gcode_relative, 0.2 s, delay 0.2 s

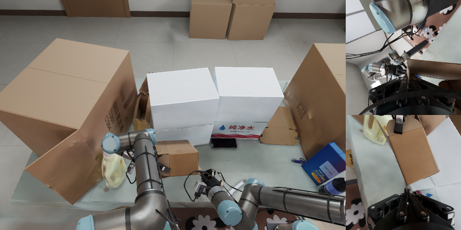R 252 115 230, 73 19 -65, 67 -36 65, 3. L 248 285 291, -31 -90 -30, 64 3 -77, 3. Camera -155 259 1239, 61 0 -80, 1 -100 0

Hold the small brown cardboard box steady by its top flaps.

T1 G91 G1 X-6.6 Y-1.9 Z8.6 A-2.8 B0.1 C-2.4 S0.0
T2 G91 G1 X0.0 Y0.0 Z0.0 A0.0 B0.0 C0.0 S20.3
